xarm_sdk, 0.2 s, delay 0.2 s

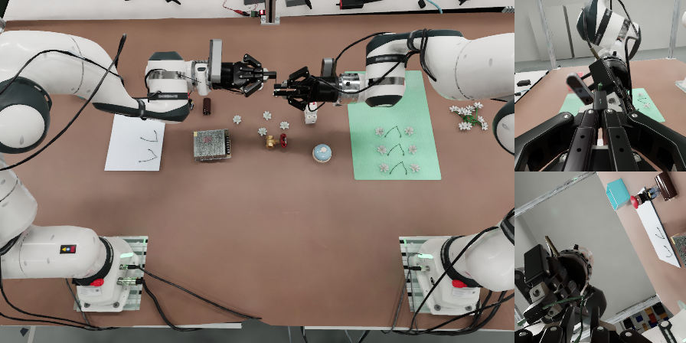R 471 -15 250, 1 100 0, -47 0 -88, 20. L 496 3 286, -1 -100 0, -100 1 -9, 3. Camera -53 25 1032, 33 3 -94, 0 -100 -3
right.set_servo_cartesian([471.4, -14.6, 249.5, -90.0, 28.3, -0.3])
right.set_gripper_position(188)
left.set_servo_cartesian([496.1, 2.8, 286.1, -92.5, -84.6, -177.9])
left.set_gripper_position(29)

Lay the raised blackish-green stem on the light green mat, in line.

right.set_servo_cartesian([469.9, -14.0, 250.9, -89.9, 28.3, -0.7])
right.set_gripper_position(0)
left.set_gripper_position(0)
